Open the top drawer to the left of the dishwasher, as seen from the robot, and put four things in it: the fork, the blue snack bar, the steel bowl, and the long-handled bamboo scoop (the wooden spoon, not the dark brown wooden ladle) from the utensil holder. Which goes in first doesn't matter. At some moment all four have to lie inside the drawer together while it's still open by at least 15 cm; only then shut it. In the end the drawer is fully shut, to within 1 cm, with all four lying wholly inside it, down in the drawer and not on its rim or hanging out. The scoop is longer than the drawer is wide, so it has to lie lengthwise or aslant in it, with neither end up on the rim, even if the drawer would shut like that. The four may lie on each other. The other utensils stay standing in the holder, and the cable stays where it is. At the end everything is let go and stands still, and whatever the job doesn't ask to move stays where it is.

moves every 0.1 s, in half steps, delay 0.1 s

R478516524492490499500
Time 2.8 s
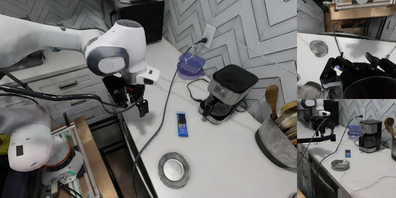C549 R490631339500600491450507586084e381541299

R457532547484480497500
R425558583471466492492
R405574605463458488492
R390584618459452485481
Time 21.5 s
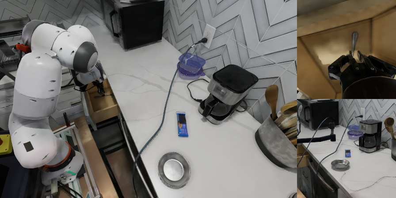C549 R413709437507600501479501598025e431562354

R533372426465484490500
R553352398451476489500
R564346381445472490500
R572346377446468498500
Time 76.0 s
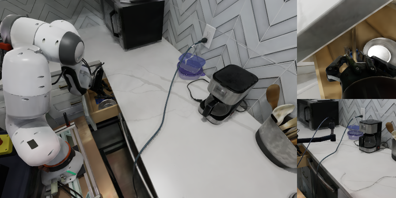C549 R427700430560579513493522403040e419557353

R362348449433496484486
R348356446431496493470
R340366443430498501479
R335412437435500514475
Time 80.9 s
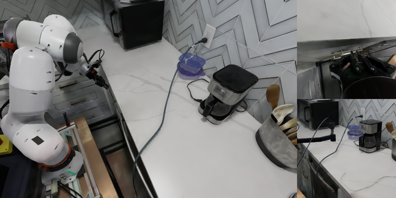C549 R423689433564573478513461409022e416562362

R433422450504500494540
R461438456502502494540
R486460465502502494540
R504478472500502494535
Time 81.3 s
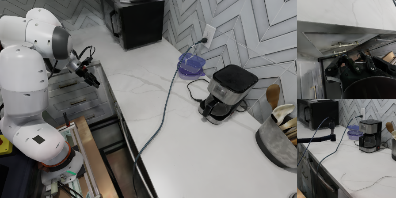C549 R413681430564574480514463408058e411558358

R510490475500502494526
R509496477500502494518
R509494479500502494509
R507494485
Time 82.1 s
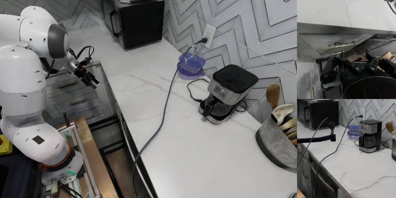C549 R415679427566572479512462408084e410556356

hold
R500502504
R502502504
R500502504
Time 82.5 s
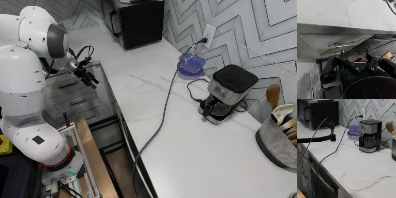C549 R415679427566572479512462408084e410556355

hold
hold
hold
hold
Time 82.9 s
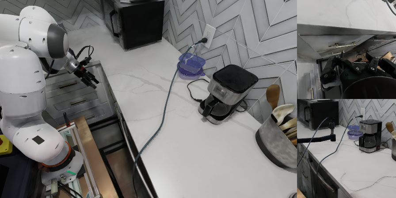C549 R415679427566572479512462408084e410556355

hold
hold
hold
hold
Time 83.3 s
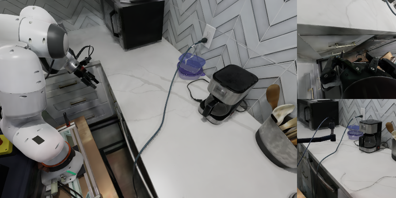C549 R415679427566572479512462408084e410556355

hold
hold
hold
hold
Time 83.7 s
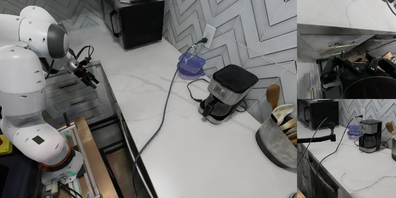C549 R415679427566572479512462408084e410556356

hold
hold
hold
hold
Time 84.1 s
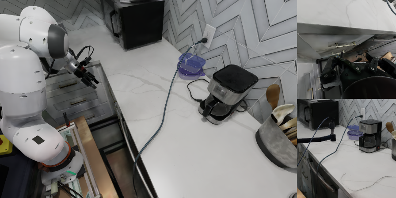C549 R415680427566572479512462408084e410556356

done
